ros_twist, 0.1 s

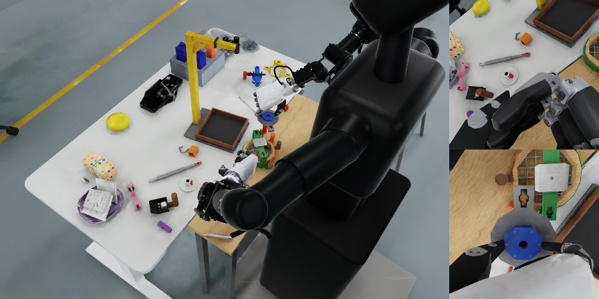R 347 -71 135, 0 -1 -100, 68 73 0, 43, tips -15 113 193, -15 181 201, -26 128 150, -48 134 143, -69 139 137. L 283 233 190, 68 -10 -72, -45 -84 -31, 33, tips 57 128 192, 60 184 201, 60 135 146, 80 139 136, 101 145 128. Camera -145 775 1143, 40 -48 -78, -77 -64 0

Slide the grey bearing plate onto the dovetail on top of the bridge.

right_twist: {linear: {x: -0.013, y: 0.039, z: -0.022}, angular: {x: 0.00, y: 0.05, z: 0.01}}
right_gripper: {position: 0.000}
right_thumb: {thumb_x: 0.000, thumb_y: 0.000, thumb_z: 0.000}
right_index: {index_x: 0.000, index_y: 0.000, index_z: 0.000}
right_middle: {middle_x: 0.000, middle_y: 0.000, middle_z: 0.000}
right_ring: {ring_x: 0.000, ring_y: 0.000, ring_z: 0.000}
right_little: {little_x: 0.000, little_y: 0.000, little_z: 0.000}
left_twist: {linear: {x: 0.000, y: 0.000, z: 0.000}, angular: {x: 0.00, y: 0.00, z: 0.00}}
left_gripper: {position: 0.037}
left_thumb: {thumb_x: 0.000, thumb_y: 0.000, thumb_z: 0.000}
left_index: {index_x: 0.000, index_y: 0.000, index_z: 0.000}
left_middle: {middle_x: 0.000, middle_y: 0.000, middle_z: 0.000}
left_ring: {ring_x: 0.000, ring_y: 0.000, ring_z: 0.000}
left_little: {little_x: 0.000, little_y: 0.000, little_z: 0.000}
